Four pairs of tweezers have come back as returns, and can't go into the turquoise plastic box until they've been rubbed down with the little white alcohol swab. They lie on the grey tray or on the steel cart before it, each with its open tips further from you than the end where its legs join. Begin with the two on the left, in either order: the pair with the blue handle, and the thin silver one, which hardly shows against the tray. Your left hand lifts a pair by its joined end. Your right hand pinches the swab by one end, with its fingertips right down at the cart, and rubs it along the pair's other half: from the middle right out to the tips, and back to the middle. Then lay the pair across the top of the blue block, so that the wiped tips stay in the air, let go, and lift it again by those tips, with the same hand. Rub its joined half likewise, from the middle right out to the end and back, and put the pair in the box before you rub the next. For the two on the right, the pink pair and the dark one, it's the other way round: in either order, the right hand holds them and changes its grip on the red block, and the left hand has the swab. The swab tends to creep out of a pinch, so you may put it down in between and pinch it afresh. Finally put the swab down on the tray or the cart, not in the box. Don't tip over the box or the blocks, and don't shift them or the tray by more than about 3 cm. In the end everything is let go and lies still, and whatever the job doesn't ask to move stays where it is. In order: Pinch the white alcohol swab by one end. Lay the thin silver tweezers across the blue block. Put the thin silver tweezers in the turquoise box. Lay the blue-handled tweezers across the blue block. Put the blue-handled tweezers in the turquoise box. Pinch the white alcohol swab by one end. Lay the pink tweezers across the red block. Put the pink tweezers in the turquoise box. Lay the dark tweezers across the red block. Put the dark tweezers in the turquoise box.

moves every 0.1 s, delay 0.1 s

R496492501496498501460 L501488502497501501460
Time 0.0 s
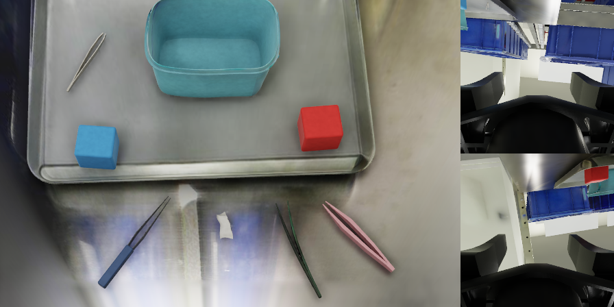C567 R569648304482519596402485485086 L425645300506519598400508504086

R492483501492496503460 L503477505494502501460
R485471504487494504461 L507458512488503503461
R481463506483493506481 L510442519486505504480
R478466508482493505493 L512444524484505504492
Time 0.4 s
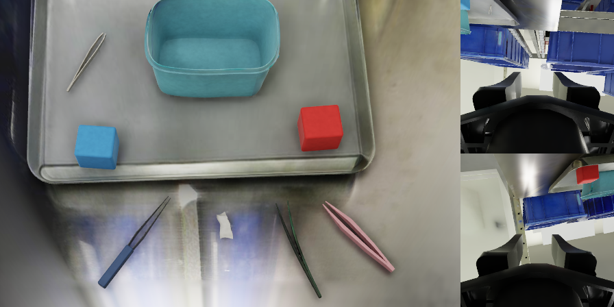C567 R566644305477529593403482482037 L426639302507530595400507505037

R477471509482493505500 L513453526484505504500
R480479508485495503500 L511465523486505504500
R477482509484495503500 L514472526486505505500
R474484511482495502500 L517475530485506505500
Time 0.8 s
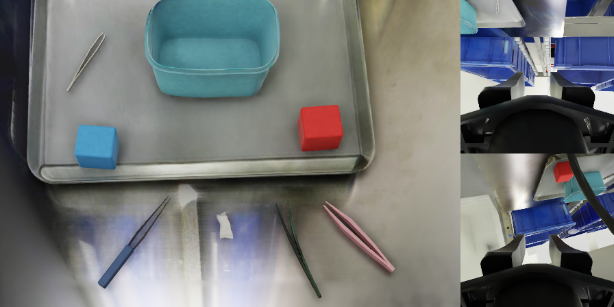C567 R560635307469544584406474478033 L429626308510546588400504509032

R480487509486497501500 L514480524488504503500
R478491510485497499500 L514486526487504504500
R473494511483496498500 L518490530485505504500
R478494508487497498500 L515491524489505503500
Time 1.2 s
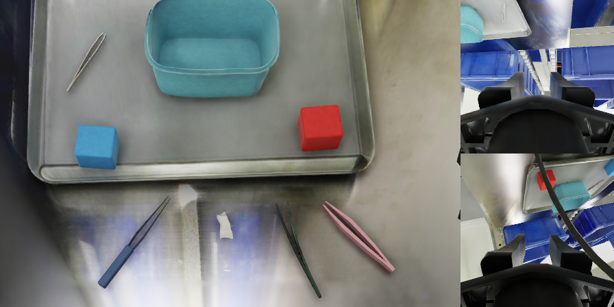C567 R551632310463558573408468478033 L434621317511561579401501513032

R476498507487497497500 L517497523488505503500
R471502507484497496500 L520501524486506504500
R477502506487497496500 L518499520489505503500
R476505504487498495500 L518505519488505503500
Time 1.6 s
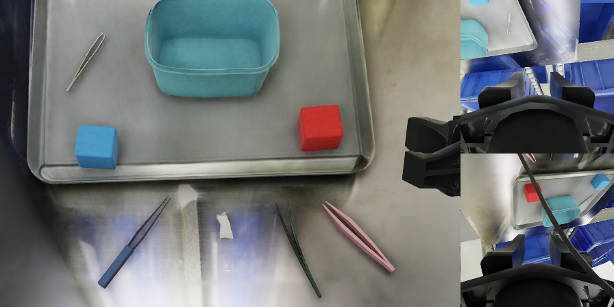C567 R540633314462573557408467480033 L440625329512576564402499519032

R472509502485497494500 L520509519487506504500
R474507500486498495500 L518507516489505503500
R476511498487498494500 L518511513488505503500
R474514495486498493500 L519514512487505504500
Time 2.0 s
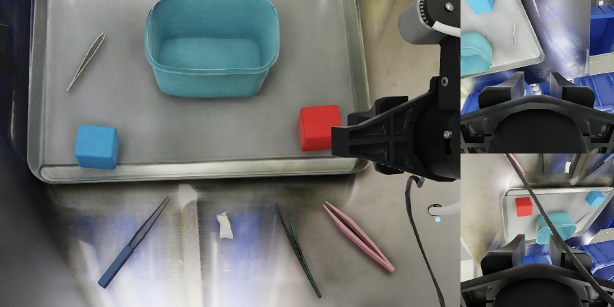C567 R531637316465582545406470481033 L445631336511585552403498524032

R475514494486498493500 L518513510488506504500
R476517491486499492500 L518516507488506504500
R477519488487499492500 L517518505488505504500
R479519487487499491500 L517517504487505503500
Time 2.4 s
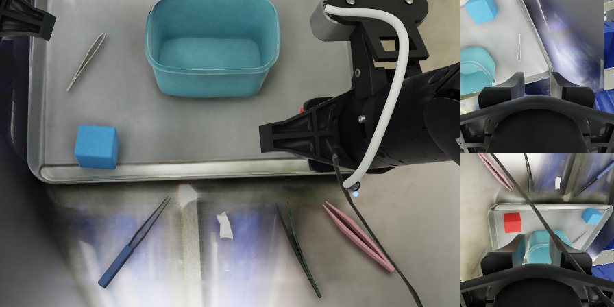C567 R519645316471591529405476482033 L451642343508593536405497530032

R481521485487499490500 L516519501487505503500
R483522482488499489500 L515519498487505503500
R484522480488499489500 L515519496487505504500
R493510484491500492500 L510505493491504502500
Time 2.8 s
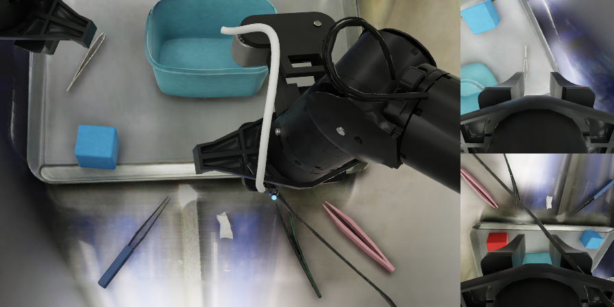C567 R509657313480597516403483482033 L456656347505598521407497536032

R497507484493500492500 L508501491493503502500
R500506484493500492500 L507499490493503502500
R500507483493500492500 L507499490493503502500
R503504484494500492500 L505497489493502502500
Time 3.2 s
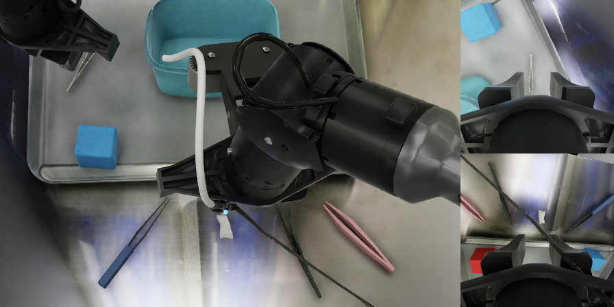C567 R504665310487599508402489482033 L459665348503599513408497539032

R504500485495500493500 L504492489494502501500
R506495487496500495500 L503486489495502501500
R508492487496501495500 L502484488496502501500
R509491488497501495500 L502483487496501500500
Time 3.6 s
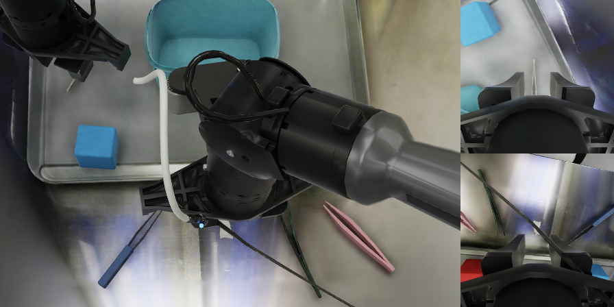C567 R501670308492600504402493482033 L461671349501600508409498541032

R510491488497501495500 L502482487496501500500
R510491488497500495500 L502482488496501501500
R510491488497500495500 L502482488496501501500
R510489489497500495500 L502481488497501500500
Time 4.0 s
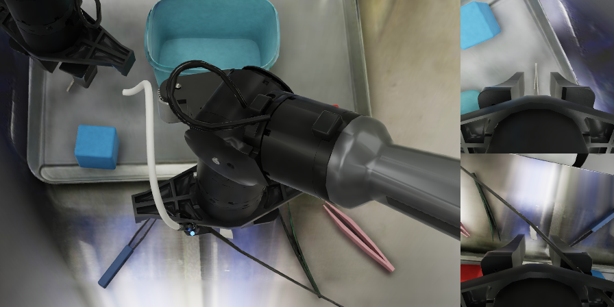C567 R500672307493600503402494482033 L461674348500600505409498541032

R511487490497501496500 L500478488
R513484491498501496500 L500475488
R513483491498501497500 L500474488
R513483492498501497500 L500475488
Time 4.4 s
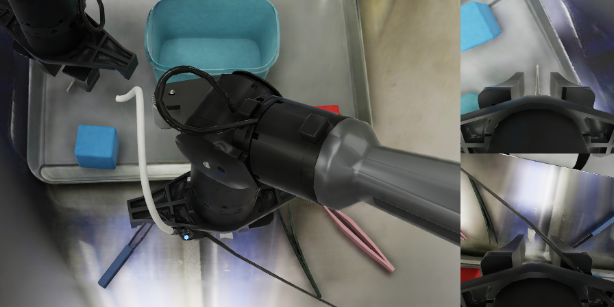C567 R499674306495600502402495481033 L462675348500600504409498542032

R513483492498501497500 L500475488
R512484493499501497500 L500477489
R509488494 L499482492
R507494496 L499489495
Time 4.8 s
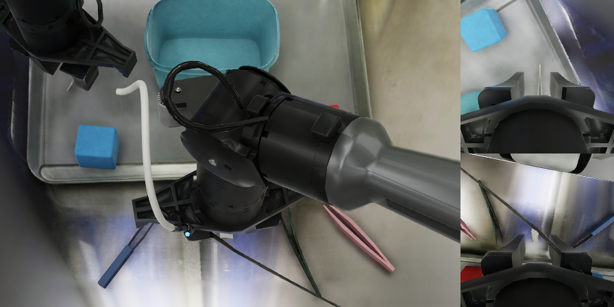C567 R501671305496600501402496482033 L462671346500600503409499542032

R504498498 L499495497
R503500500
hold
hold
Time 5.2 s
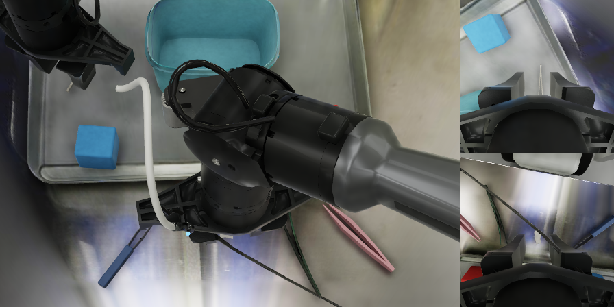C567 R502669304497600500402497483033 L462669345500600503409499542032

hold
R500508500
R498516499499499499500
R497522498
R497527497
R498526498
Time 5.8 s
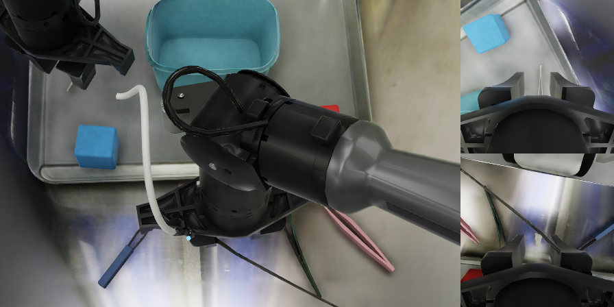C567 R503672304499600500402499482033 L462669345500600503409499542032

R498522498
R498519499
R498518499
R499514499
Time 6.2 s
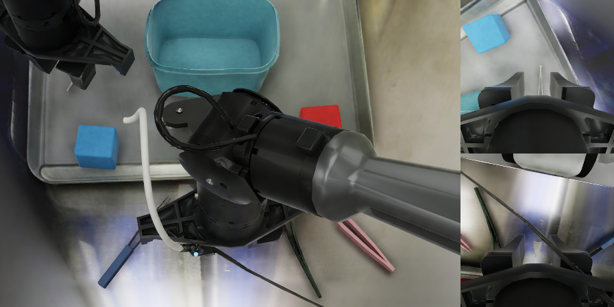C567 R502678303499600499402499482033 L462669345500600503409499542032

R499510499
R500507499
R500507499
R500507499500500500494
R500506499500500500494
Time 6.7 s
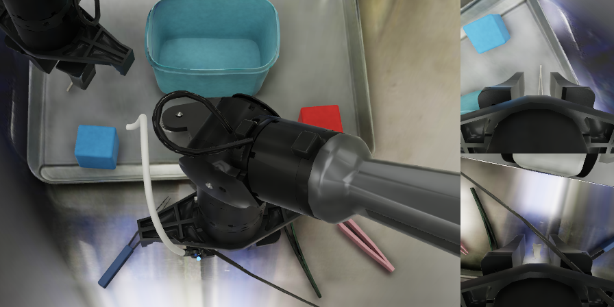C567 R502679303499600499402499482032 L462669345500600503409499542032

R500505499500500500488
R500503500500500500488
R500501500500500500488
R500501500500500500490
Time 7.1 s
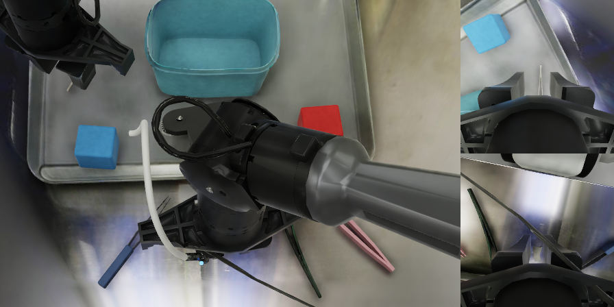C567 R502681303499600499402499482016 L462669345500600503409499542032

R500500500500500500492
R500500500500500500494
R500500500500500500494
R500500500500500500495
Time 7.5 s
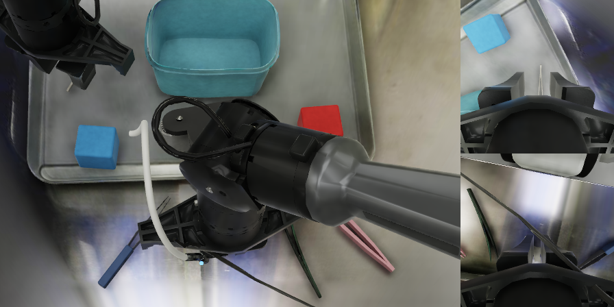C567 R502681303499600500402499482009 L462669345500600503409499542032

R500500500500500500495
R500500500500500500504
R502488501501497501500
R505477502502494502500
R510469505505488505500
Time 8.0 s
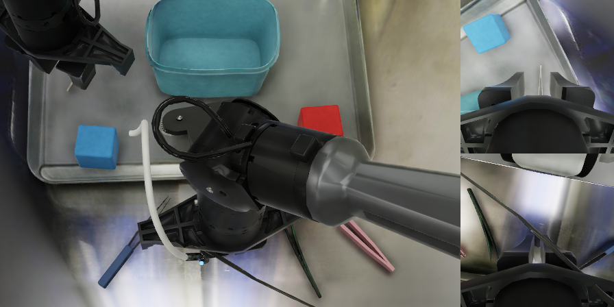C567 R502681303499600500402499482009 L462669345500600503409499542032

R515467507507483507500
R520472509509480507500
R520476511510479508500
R517479513510478509500
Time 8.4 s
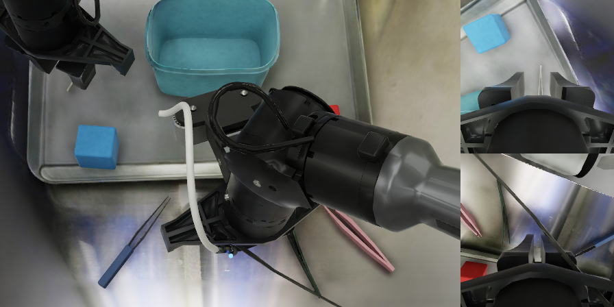C567 R506671304492600504406494466009 L462669345500600503409499542032

R515480514511478510500
R514481513510478511500
R513481512510479511500
R512481512510479511500
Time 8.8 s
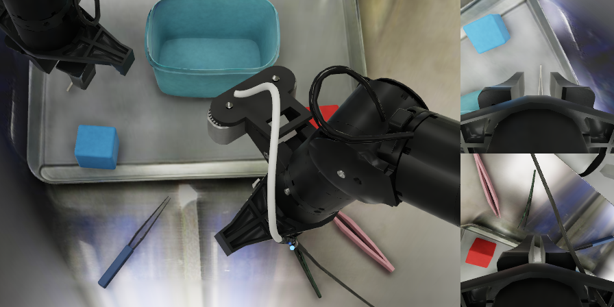C567 R513665307480597511420490441009 L462669345500600503409499542032

R511481512510479512500
R510481513511479512500
R510480513511479512500
R509480513511479512500
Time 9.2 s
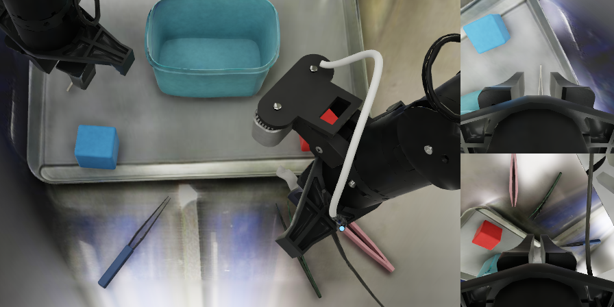C567 R519659310467593513438489422009 L462669345500600503409499542032

R510480513510479512500
R510481512510479512500
R510481510509479512500
R510481508508480512500
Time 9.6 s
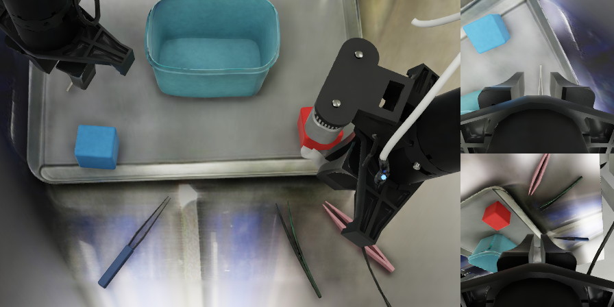C567 R524653314454588513461493408009 L462669345500600503409499542032

R509481507507480512500
R505483506505484511500
R500484505504488510500
R495488504501494508500
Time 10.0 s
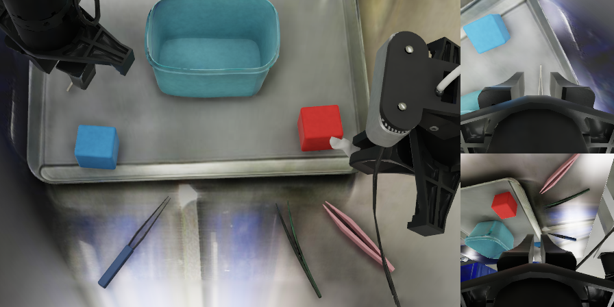C567 R530650315445583510481499402009 L462669345500600503409499542032

R492491503499498507500
R491492503498500506500
R491493503497501506500
R491493503497501506500
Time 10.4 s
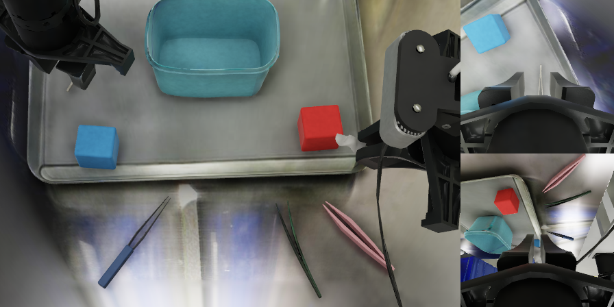C567 R530648316444582510486502401009 L462669345500600503409499542032

R491493503497501506500
R493495502498501505500
R495497501498500504500
R497499500
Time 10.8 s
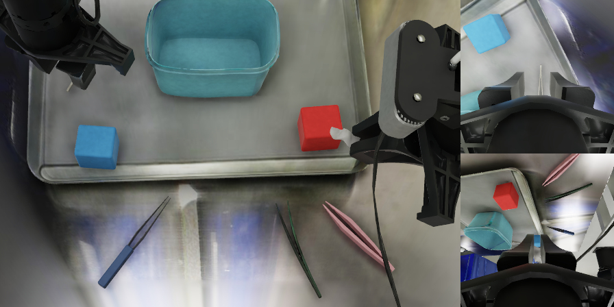C567 R528647316440580509485499401009 L462669345500600503409499542032

hold
hold
hold
hold
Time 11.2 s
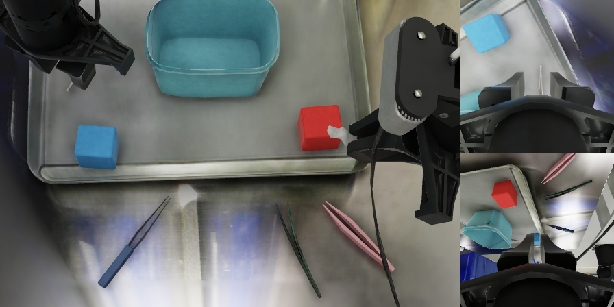C567 R528647316439579508485498401009 L462669345500600503409499542032

R497503498498504498500
R494505497497508496500
R489510496495514494500
R487513496494519492500
R487515495493522491500
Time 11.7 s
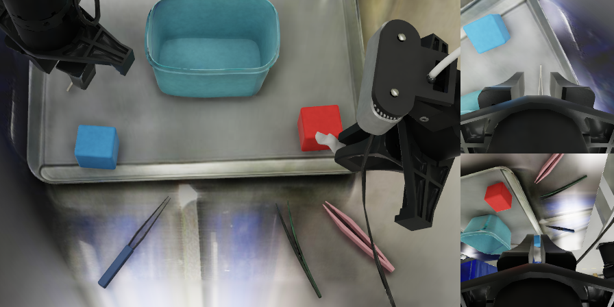C567 R526648315441581507479494402009 L462669345500600503409499542032

R487516495494523490500
R487516496494522490500
R487517498495522490500
R487517500495522490500
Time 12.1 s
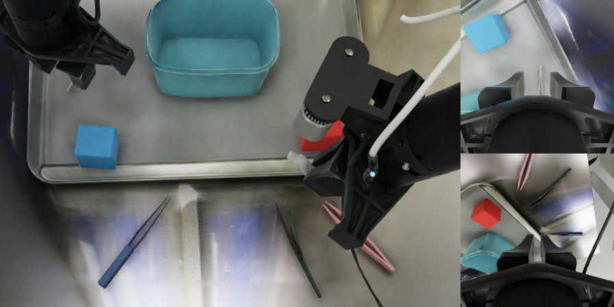C567 R520654310454588509454485413009 L462669345500600503409499542032

R485513502497522491500
R484511504498522491500
R483511504499522491500
R484511504499521491500
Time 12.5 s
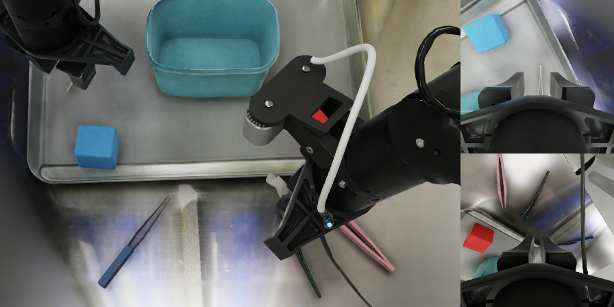C567 R515660307468594508432483429009 L462669345500600503409499542032

R485511502498520491500
R486510501498519490500
R485510501498519490500
R486510501498519490500
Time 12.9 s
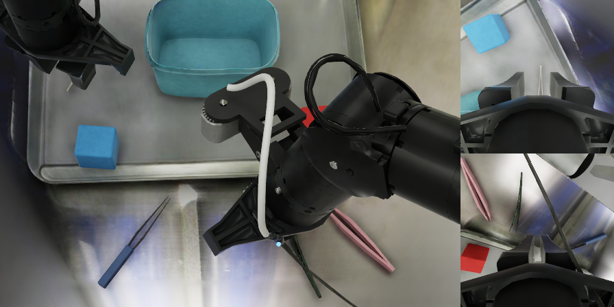C567 R509666305480598505415486450009 L462669345500600503409499542032

R486510501498519490500
R487512501498518490500
R489512501498517490500
R494507503501510493500
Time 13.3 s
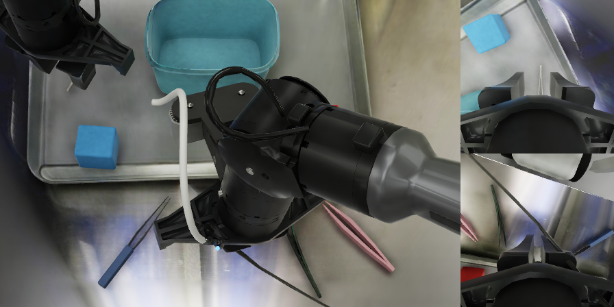C567 R503671302492600498404492472009 L462669345500600503409499542032

R499506505503505495500
R501506506505502497500
R502507507505500498500
R501506507506499499500
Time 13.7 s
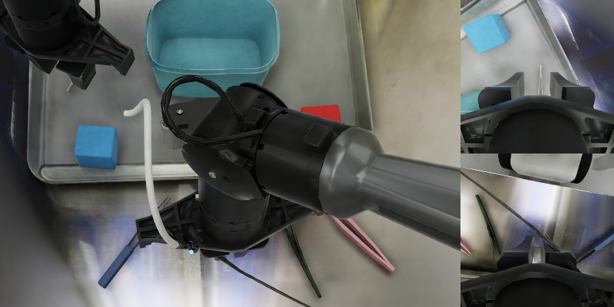C567 R502676301497600495402496482009 L462669345500600503409499542032

R502504508506499499500
R502503507506498500500
R503504507506498500500
R504505507506497500500
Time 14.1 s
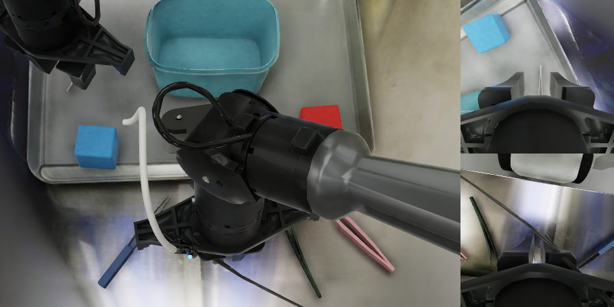C567 R501679301498600494401497484009 L462669345500600503409499542032

R504504507506497500500
R504501507506497500500
R503499507506497499500
R503499507506497499524
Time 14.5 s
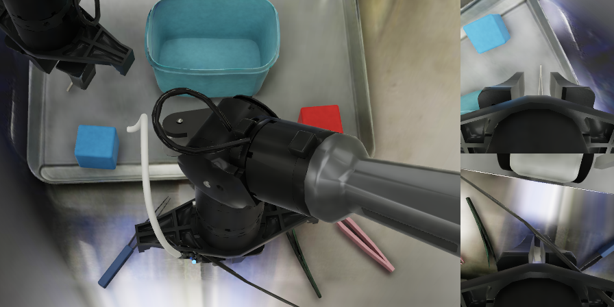C567 R501680301498600495401497484009 L462669345500600503409499542032

R504499507506497500524
R504498507506497500515
R504496507506497500500
R504497507505497499500
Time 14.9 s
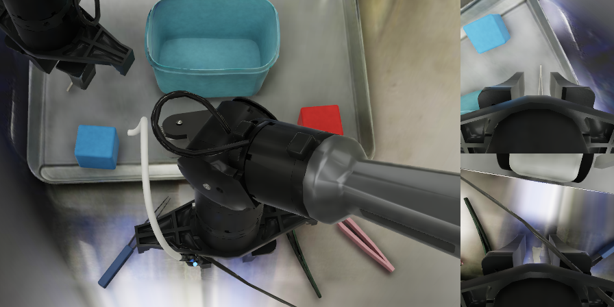C567 R501681301498600495401497484032 L462669345500600503409499542032

R503497506504498499500
R501496503503499500500
R500497501
R499498501
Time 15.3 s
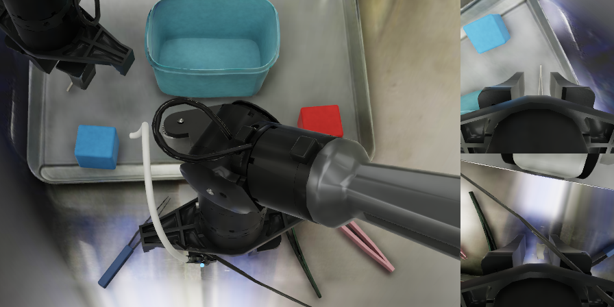C567 R503681303499600499402499482032 L462669345500600503409499542032

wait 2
R498499498
R496500496
R496500496
R497500498
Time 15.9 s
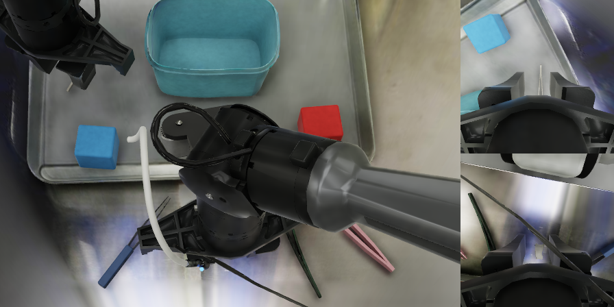C567 R502680302499600500402499482032 L462669345500600503409499542032

R498501500
R499502500
R499502500
R499503500
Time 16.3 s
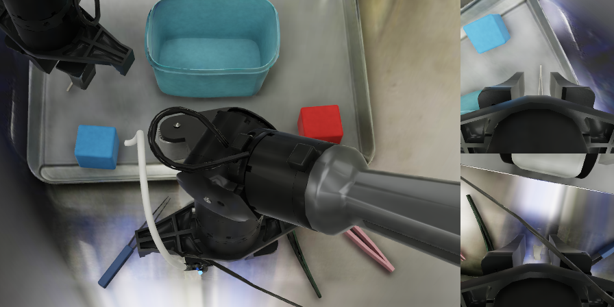C567 R502680301499600500402499482032 L462669345500600503409499542032

R499504500
R500504500
R500505500
R501506499
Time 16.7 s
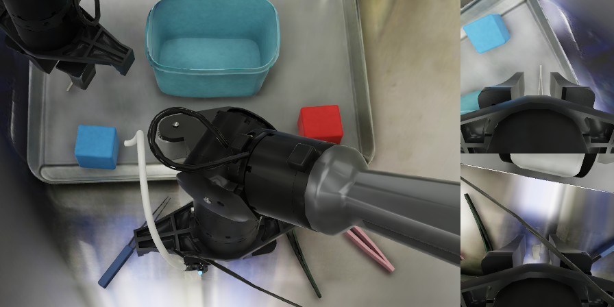C567 R501680302498600500402498482032 L462669345500600503409499542032

R501506499
R501506499
R501505499
R501505499
